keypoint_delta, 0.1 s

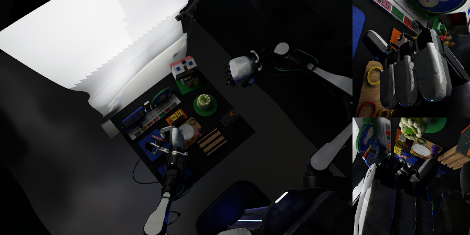R 266 1231 505, -3 79 -62, 100 0 -5, 25, tips 40 97 67, 43 46 72, 23 74 5, 38 72 -9, 49 71 -26. L -78 1347 295, -38 91 17, 38 -1 92, 22, tips 34 -97 74, 34 -47 75, 17 -76 7, 31 -76 -4, 42 -79 -24. Camera 1392, 0 96 28, 100 0 0

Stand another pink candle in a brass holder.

R500500500495500500504500500t500500500i500500500 L501505500502501502499501493t500500500i500499500
